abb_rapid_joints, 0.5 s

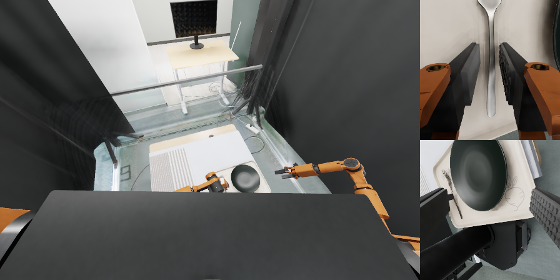R joints 104 -48 -92 -66 81 89 -9, 339 -424 168, 10 63 -77, -10 -76 -64, 71. L joints -89 -113 151 -60 7 63 -74, 290 -101 27, 6 -30 -95, 19 -93 30, 19. Torso joints 14. Base. Camera 56 -1 961, 56 0 -83, 1 -100 1
T_ROB_R: MoveAbsJ [103.9,-47.8,-91.7,-65.8,81.0,89.4,-9.0], vmax, fine, tool0;
T_ROB_R: g_MoveTo 71.1;
T_ROB_L: MoveAbsJ [-89.4,-112.7,150.7,-60.4,6.9,63.3,-74.4], vmax, fine, tool0;
T_ROB_L: g_MoveTo 18.5;
Set_torso [14.2];
Set_base [0.0,0.0,0.0];

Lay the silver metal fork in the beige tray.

T_ROB_R: g_MoveTo 72.6;
T_ROB_L: MoveAbsJ [-89.6,-111.5,152.2,-76.4,5.3,78.3,-74.1], vmax, fine, tool0;
T_ROB_L: g_MoveTo 69.4;
Set_base [0.0,-0.3,0.0];
